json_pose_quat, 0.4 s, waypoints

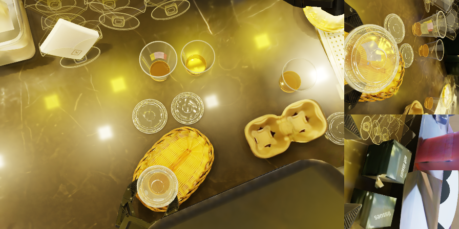R 485 -347 280, 80 18 -57, 23 -97 2, 103. L 131 77 75, 62 -53 -57, -65 -76 0, 82. Camera 166 29 902, 15 -5 -99, -30 -95 0
{"right": {"position": [0.485, -0.347, 0.280], "rotation": [0.044, -0.880, -0.109, -0.461], "gripper": 0.103}, "left": {"position": [0.131, 0.077, 0.075], "rotation": [0.161, 0.831, -0.307, 0.435], "gripper": 0.082}}

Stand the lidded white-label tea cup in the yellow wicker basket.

{"left": {"position": [0.131, 0.077, 0.074], "rotation": [0.160, 0.834, -0.304, 0.432], "gripper": 0.103}}
